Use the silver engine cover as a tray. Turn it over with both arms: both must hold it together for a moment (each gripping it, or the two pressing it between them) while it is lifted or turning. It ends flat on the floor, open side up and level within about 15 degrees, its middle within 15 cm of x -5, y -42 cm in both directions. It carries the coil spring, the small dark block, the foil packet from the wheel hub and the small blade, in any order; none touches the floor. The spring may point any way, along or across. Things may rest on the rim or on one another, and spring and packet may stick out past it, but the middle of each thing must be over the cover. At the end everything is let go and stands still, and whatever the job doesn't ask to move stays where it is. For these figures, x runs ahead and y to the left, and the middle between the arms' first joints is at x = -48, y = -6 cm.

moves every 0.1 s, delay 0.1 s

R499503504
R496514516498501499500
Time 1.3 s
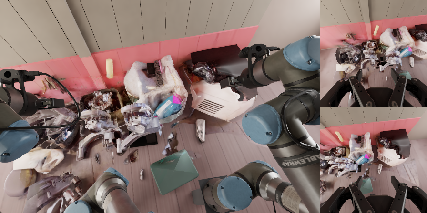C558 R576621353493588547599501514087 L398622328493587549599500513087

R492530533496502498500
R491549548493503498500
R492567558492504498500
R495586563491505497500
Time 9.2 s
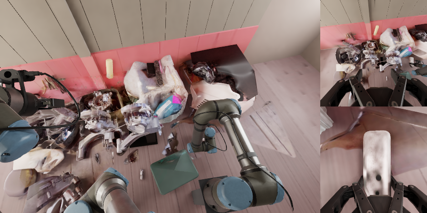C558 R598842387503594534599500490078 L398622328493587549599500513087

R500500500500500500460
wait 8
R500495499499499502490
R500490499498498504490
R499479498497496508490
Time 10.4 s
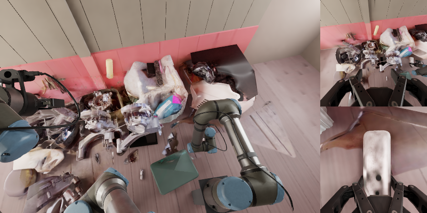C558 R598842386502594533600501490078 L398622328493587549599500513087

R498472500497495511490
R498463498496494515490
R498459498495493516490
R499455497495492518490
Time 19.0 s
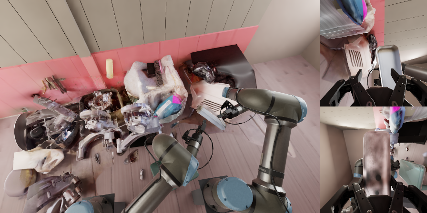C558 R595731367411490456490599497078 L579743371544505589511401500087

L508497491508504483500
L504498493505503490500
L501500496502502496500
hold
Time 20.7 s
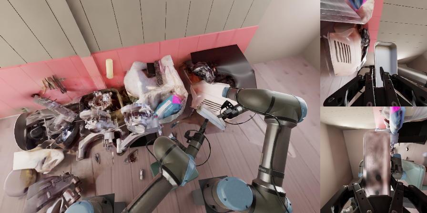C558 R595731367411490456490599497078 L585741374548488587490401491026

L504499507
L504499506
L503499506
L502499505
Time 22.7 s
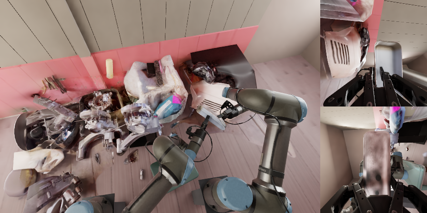C558 R595731367411490456490599497078 L589740381548488587491401491026

hold
hold
hold
L501500500500500499474
L500500500500500499474
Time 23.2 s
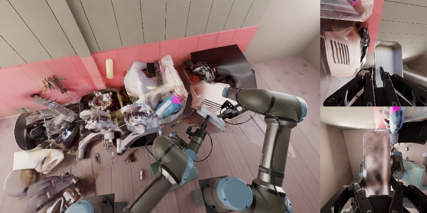C558 R595731367411490456490599497078 L589740381548488587490401491025

L500500500500500499476
L500499500500500500491
L500498500
L500498500
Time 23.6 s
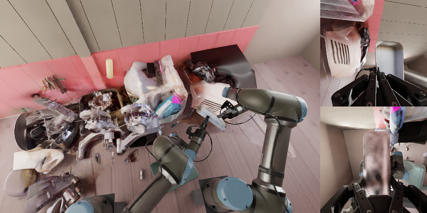C558 R595731367411490456490599496078 L589741381548488587490401491003

L500498500
L501498500
L500498500
L500498500
L500498500
L501498500
L501498500
L500498500
L500498500
L500498500
L501498500
L501498500
hold
R500499500 L500497500499500501497
R500498500499500501490 L500496500
R500495500498501502490 L500494499497500502497
R500494500497501503490 L500494499497500503497
R500493499496501504490 L499493498495500504497
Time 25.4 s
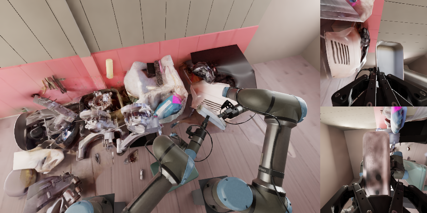C558 R595729367411488456489599495078 L588739381548490587491401493003

R500493499495500504490 L499493498496501505497
R500492499495500504490 L499493498495501505497
R500493500496500504490 L499494498496501504497
R500495500497500503490 L499495499497500503497
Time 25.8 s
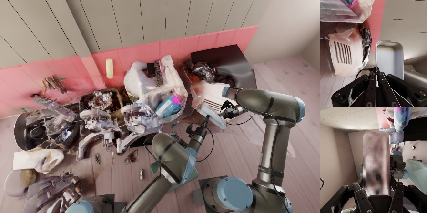C558 R595726367411481458484598490078 L588736380549497587497400498003

R499497500498500503490 L499497499498500502497
hold
hold
R499502500
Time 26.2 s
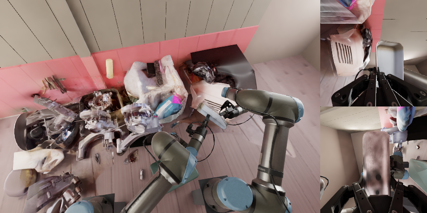C558 R595724367412477458481597488078 L587734380549500587499400501003

R499502500 L500502500
R499502500 L500502500
R499502500 L500502500
R499502500 L501502500
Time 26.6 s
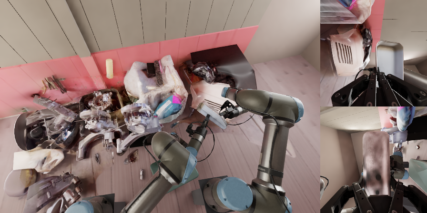C558 R595724367412477458481597488078 L587734380549500587499400501003

R499502500 L501502500
R499502500499500500514 L500502500
R499502500499500500510 L500502499
R499502500499500500510 L500502499
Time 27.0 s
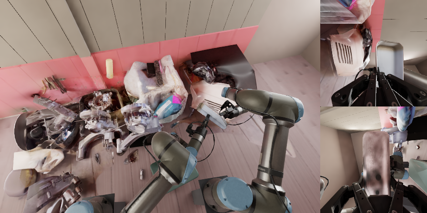C558 R595724367412477458481597487078 L587734380549500587499400501003

R500502500500500500508
L500505500
L500505500
L500504500
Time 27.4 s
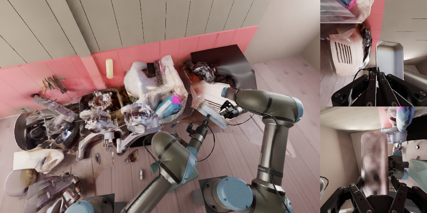C558 R595725367412477458481597487088 L588734380549500587499400500003

L499503500
L499503500
L500502500
hold
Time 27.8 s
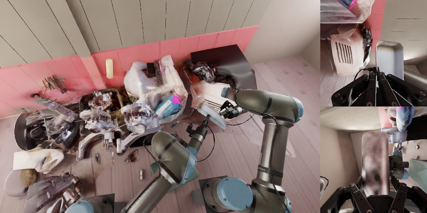C558 R595725367412477458481597487087 L588734380549500587499400501003

R504501504
R509501507
R513502510
R514502510
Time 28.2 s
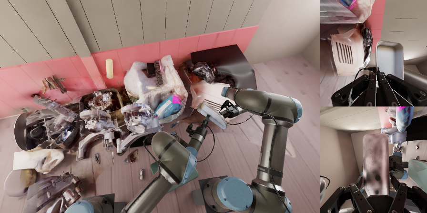C558 R597725369412477458481597487087 L588734380549500587499400501003

R514502510
R514502510
R512501509
R508501506501501498500
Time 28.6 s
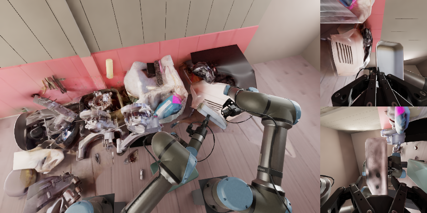C558 R601726373412477458481597487087 L588734380549500587499400501003

R505499502503501496500
R504498502506501492500
R505494504508501490500
R506492506510501487500
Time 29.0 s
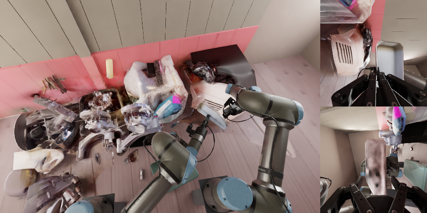C558 R603726374411484458487599492087 L588734380549500587499400501003

R508490506512501485500
R509488508513501483500
R509487508513502483500
R508486509513502483500
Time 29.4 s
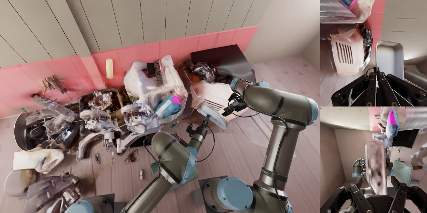C558 R605723376410508458505600506087 L588734380549500587499400501003

R508485508513502483500
R508483509513501483500
R507482509513501483500
R506482509514501483500
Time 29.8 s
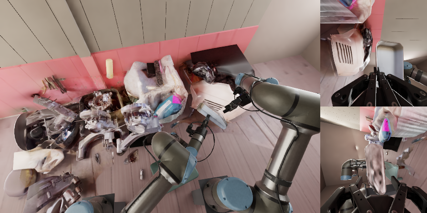C558 R608718379413533463527594522087 L588734380549500587499400501003

R504481509514501483500
R503480510513501483500
R503479510513501483500
R502480510513501483500
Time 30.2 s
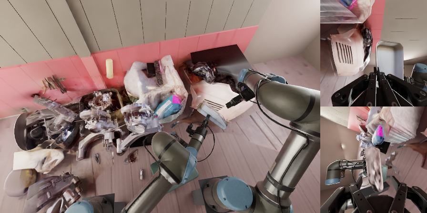C558 R610712383423556472546581536087 L588734380549500587499400501003

R502479509513501484500
R501478509513501484500
R501477509514501483500
R501477510514501483500
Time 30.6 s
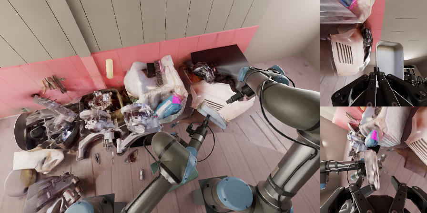C558 R611705386436575483562563547087 L588734380549500587499400501003

R500477510513501483500
R500477510513501484500
R500476509513501483500
R500476510514501483500
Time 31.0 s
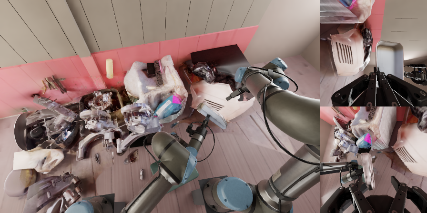C558 R611698390453588498573540555087 L588734380549500587499400501003

R500475510513501483500
R499478509512501486500
R499481507510501488500
R499489504506501493500
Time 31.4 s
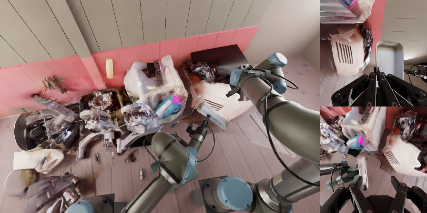C558 R612690393472595513580516558087 L588734380549500587499400501003

R499495501502500497500
hold
hold
hold
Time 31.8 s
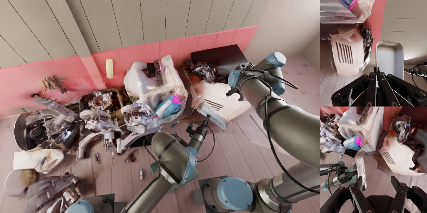C558 R612688394476596516580510559087 L588734380549500587499400501003

hold
L500502500499500501497
L502508502497500502497
L505517504494500504497
L508525507492499505497
L510535509489499507497
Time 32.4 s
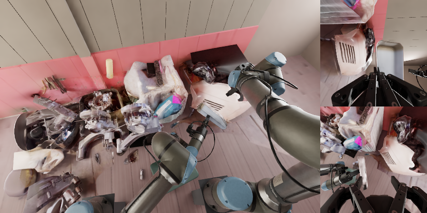C558 R611688394476596516580510559087 L589739381549506587503400506003

L510545509487499509497
L510552508485499510497
L509559506484498512497
L507564504482498513497
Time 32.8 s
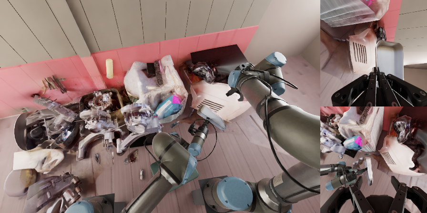C558 R611688394476596516580510559087 L592755384546526585514404522003

L503568501481498514497
L500570497480497515497
L496571494480497515497
L492571489480496516497
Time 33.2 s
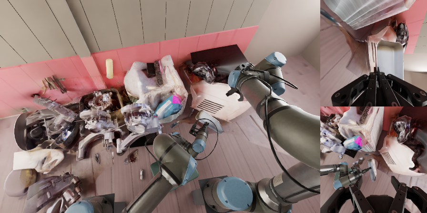C558 R611688394476596516580510559087 L593780384536554577529416545003

L488569485480496516497
L484565482481496517497
L481561479481496517497
L478556477482496517497
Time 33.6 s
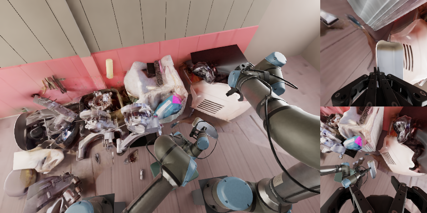C558 R611688394476596516580510559087 L589805379518577561542438566003

L477550475483496516497
L477544475485497515497
L477537476487497514497
L478530477489497513497
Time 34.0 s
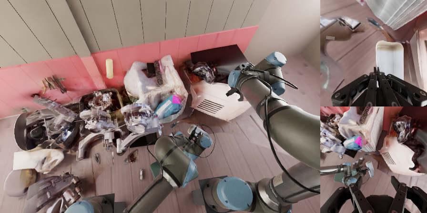C558 R611688394476596516580510559087 L581823370499590544549462579003

L479524479490497511497
L483519483492498509497
L487513488494498506497
L492508493496499504497
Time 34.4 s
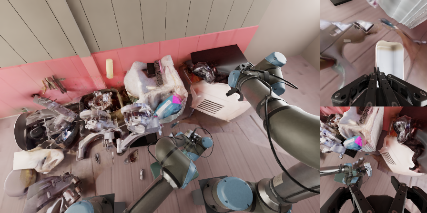C558 R611688394476596516580510559087 L574832362485593533550479584003

L496503496
hold
hold
hold
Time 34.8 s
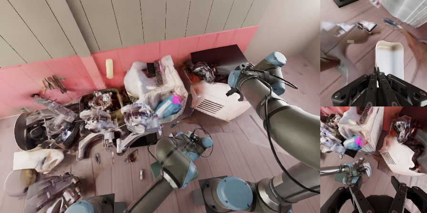C558 R611688394476596516580510559087 L572833361483594530550482585003

hold
L500502501
L501505501500500499497
L501507502
L500507501500501498497
L500505502
L499505501
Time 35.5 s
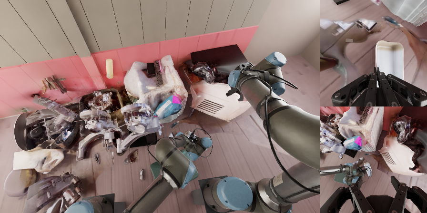C558 R611688394476596516580510559087 L573835361485594530550481584003

L499505501
L499505500
L500504501499500499497
L499504500
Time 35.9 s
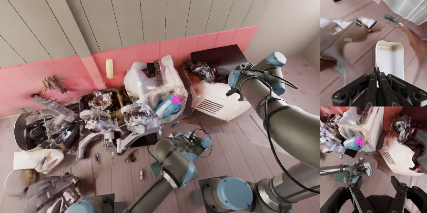C558 R611688394476596516580510559087 L572837361485594530551481584003

L500503501
L500503501
L500503501
L499503500
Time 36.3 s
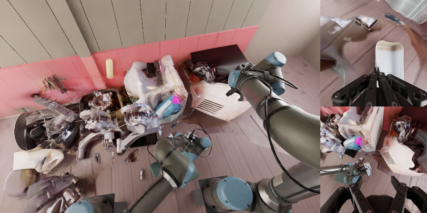C558 R611688394476596516580510559087 L573838361486595529550481584003

L499504500
L499504500
L500503501
L499503500
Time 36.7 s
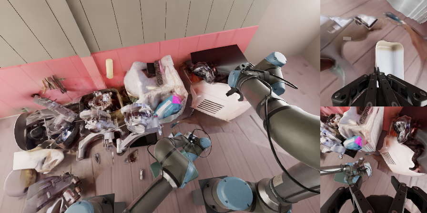C558 R611688394476596516580510559087 L572839361486595529551481584003

L500503501
L499504500
L500502501
hold
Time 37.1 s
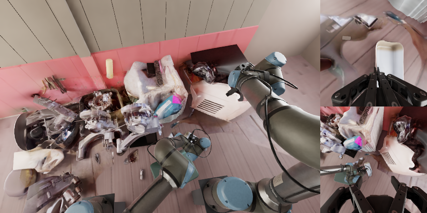C558 R611688394476596516580510559087 L572840361486595529551481584003

hold
hold
hold
L499501500500500500521
L499501500500500500521
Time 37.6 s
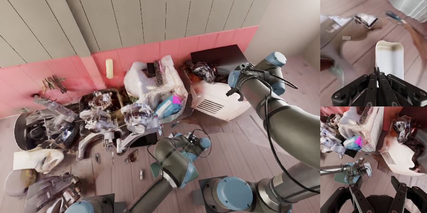C558 R611688394476596516580510559087 L572840361486595529550481584003

L500500500500500500520
L500500500500500500509
hold
hold
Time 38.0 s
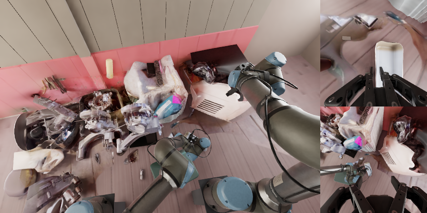C558 R611688394476596516580510559087 L572840362486595529550481584024

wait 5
L501492498
L501485496
L502470495499499502500
L504460496498498504500
L501446498496500505533
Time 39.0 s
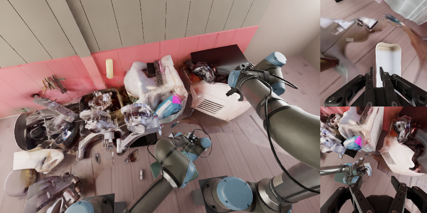C558 R611688394476596516580510559087 L572834360484595528550483585024

L499438502495503505533
L494432508494508503531
L491432513495511501519
L487434515495513499507
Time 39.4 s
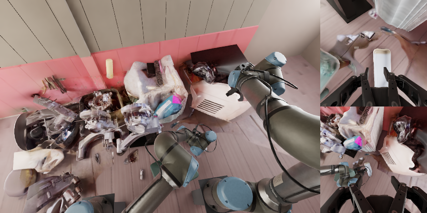C558 R611688394476596516580510559087 L571813361480595523555491583053

L486436517496513498500
L483436520496512498500
L481437521496513498500
L479437523496512499500
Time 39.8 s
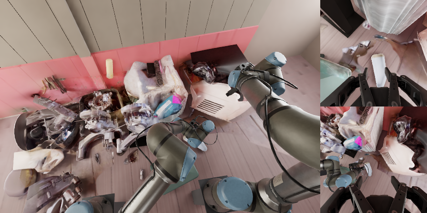C558 R611688394476596516580510559087 L565790367486597520568495573057

L478440523496512499500
L475440524496511499500
L474440525496511498500
L473442526497510499500
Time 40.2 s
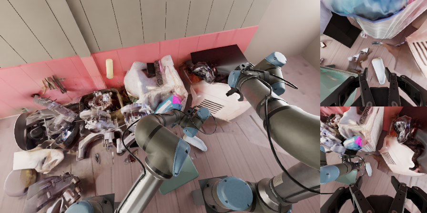C558 R611688394476596516580510559087 L557769375490598517578497562057

L472443526497510499500
L471445525497510499500
L469445526496509499500
L468447526497509499500
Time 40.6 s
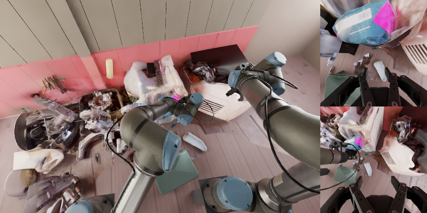C558 R611688394476596516580510559087 L546749384493599514585499552057

L467446527497509500500
L466446528497510499500
L465447528497510499500
L463448529497510499500
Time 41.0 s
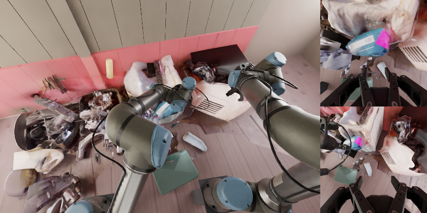C558 R611688394476596516580510559087 L534731394495599510591500542057

L463449528497509499500
L461450529497509499500
L460450529497509499500
L459451529497509500500
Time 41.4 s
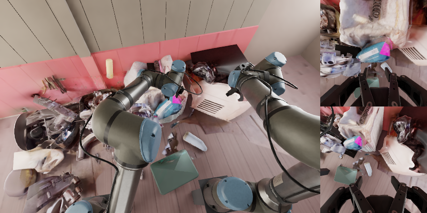C558 R611688394476596516580510559087 L520714404497600506595501531057

L459452528497509500500
L458454527498509499500
L458456527498509499500
L457457527497509499500
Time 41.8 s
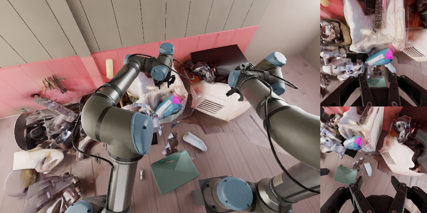C558 R611688394476596516580510559087 L505698414498600503598501519057

L456457528497509500500
L453461527497509500500
L452461528497509500500
L459468523497507500500
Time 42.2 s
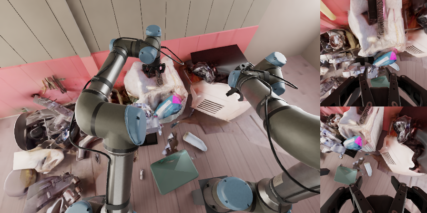C558 R611688394476596516580510559087 L489682424499600500600502508057

L467474519497506500500
L482487509499503500500
L492494504
hold
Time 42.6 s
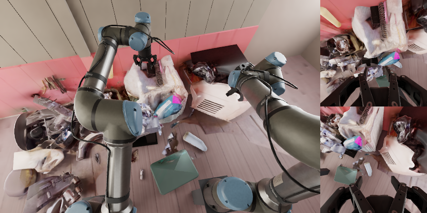C558 R611688394476596516580510559087 L478675430498600497600502501057

L500497500
L500497500
L500497500
L500497500
L500498500
hold
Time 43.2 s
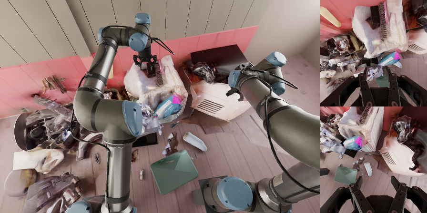C558 R611688394476596516580510559087 L478675430498600497600502501057

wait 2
L490511508
L462542530500498500500
L420587557501496499500
L434574545501496499500
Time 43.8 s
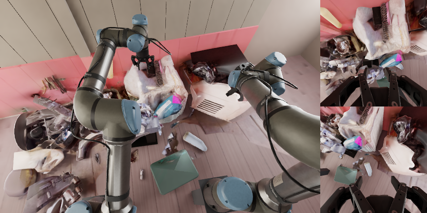C558 R611688394476596516580510559087 L470682437499600498600501503057

L410597547501496499500
L380625544502495500500
L392611537501496500500
L386617520502495500500
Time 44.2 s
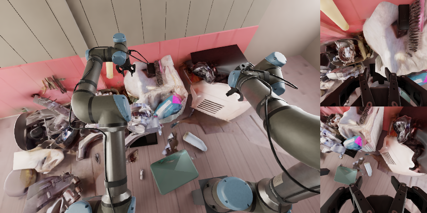C558 R611688394476596516580510559087 L433720454499600500600501509057

L377629506501495500500
L391615503501495500500
L408599490501496500500
L421585484501497500500
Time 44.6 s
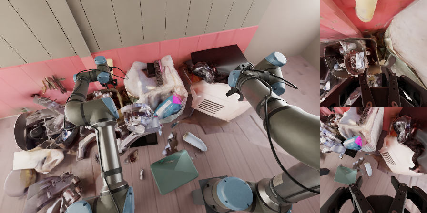C558 R611688394476596516580510559087 L395759457499600502599501515057

L432574484
L465541489500499500500
L490516495
L492513496
